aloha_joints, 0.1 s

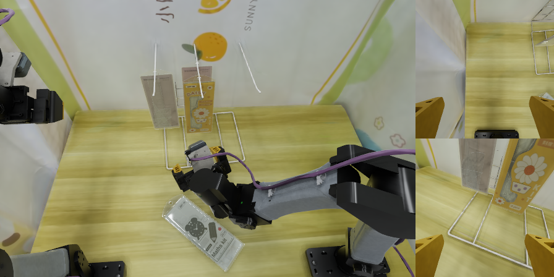R joints 69 108 49 30 46 13, 267 44 107, 89 32 -34, 38 -91 15, 93. L joints 13 76 97 -84 6 11, 271 376 315, 47 1 -88, 1 -100 0, 93. Camera -73 52 709, 56 -6 -83, -7 -100 3
[0.222, 1.333, 1.701, -1.460, 0.098, 0.198, 1.00, 1.206, 1.885, 0.854, 0.522, 0.799, 0.223, 1.00]

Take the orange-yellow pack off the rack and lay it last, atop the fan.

[0.222, 1.333, 1.701, -1.460, 0.098, 0.198, 1.00, 1.167, 1.947, 0.811, 1.000, 0.974, 0.082, 1.00]
